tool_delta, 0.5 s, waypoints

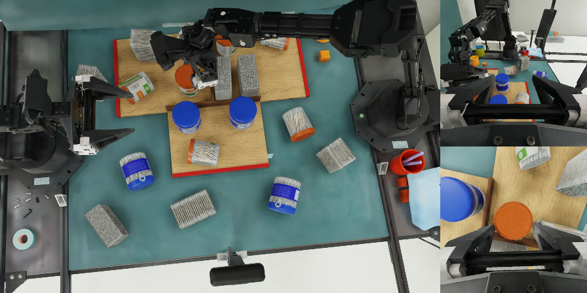R -82 835 380, -30 95 -10, -35 -1 94, 64. L -192 647 210, 99 8 8, 8 -4 -100, 66. Camera 930, -1 98 21, 100 1 0

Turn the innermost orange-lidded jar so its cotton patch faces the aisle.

R503494496475499573474 L500500500
